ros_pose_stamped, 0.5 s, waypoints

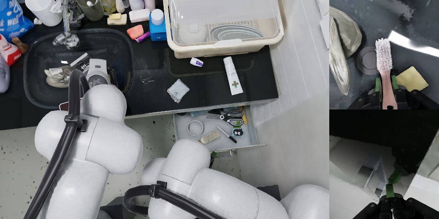R 218 -223 -197, 68 -62 -39, 50 0 87, 0. L 627 282 -95, 40 22 -89, 60 -80 8, 23. Camera 225 14 990, 20 -2 -98, -11 -99 0
right_pose: {position: {x: 0.2181, y: -0.2227, z: -0.1965}, orientation: {x: 0.693, y: 0.465, z: 0.135, w: 0.535}}
right_gripper: {position: 0.0000}
left_pose: {position: {x: 0.6267, y: 0.2820, z: -0.0950}, orientation: {x: -0.919, y: -0.318, z: -0.230, w: 0.038}}
left_gripper: {position: 0.0235}

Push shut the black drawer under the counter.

right_pose: {position: {x: 0.2760, y: -0.2213, z: -0.1988}, orientation: {x: 0.694, y: 0.465, z: 0.136, w: 0.533}}
right_gripper: {position: 0.0002}
left_pose: {position: {x: 0.6212, y: 0.2776, z: -0.0658}, orientation: {x: -0.919, y: -0.317, z: -0.230, w: 0.038}}
left_gripper: {position: 0.0338}
